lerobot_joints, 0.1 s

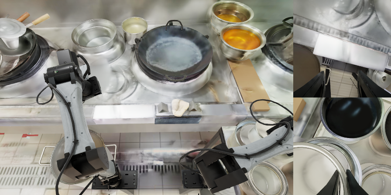R joints -70 67 67 -61 -5 -4, 107 -468 214, 25 -44 -87, -90 -43 -4, 10. L joints 18 84 104 -88 10 -4, 290 271 301, 41 -6 -91, 30 -94 19, 44. Camera -111 40 859, 56 2 -83, -1 -100 -3
{"right_j1.pos": -70.2, "right_j2.pos": 66.6, "right_j3.pos": 67.1, "right_j4.pos": -60.8, "right_j5.pos": -4.7, "right_j6.pos": -3.6, "right_grip.pos": 11, "left_j1.pos": 17.8, "left_j2.pos": 84.3, "left_j3.pos": 104.3, "left_j4.pos": -87.7, "left_j5.pos": 10.0, "left_j6.pos": -4.1, "left_grip.pos": 44}

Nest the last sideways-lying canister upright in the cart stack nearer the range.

{"right_j1.pos": -68.8, "right_j2.pos": 65.0, "right_j3.pos": 60.1, "right_j4.pos": -56.2, "right_j5.pos": -2.8, "right_j6.pos": -2.4, "right_grip.pos": 0, "left_j1.pos": 17.8, "left_j2.pos": 84.3, "left_j3.pos": 104.3, "left_j4.pos": -87.7, "left_j5.pos": 10.0, "left_j6.pos": -4.1, "left_grip.pos": 45}
